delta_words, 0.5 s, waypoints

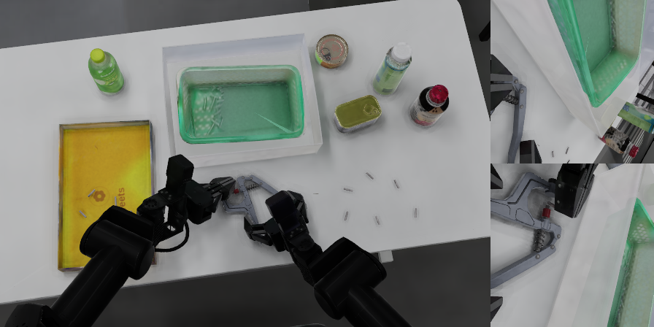R 46 1356 288, -40 64 65, 85 0 53, 100. L -37 1332 327, 72 50 48, 68 -36 -64, 3. Camera 1368, 0 96 27, 100 0 0

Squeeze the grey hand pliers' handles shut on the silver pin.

R right 3 up 4 near 6 tipaway 0 close 25 L right 0 tipaway 0 close 3
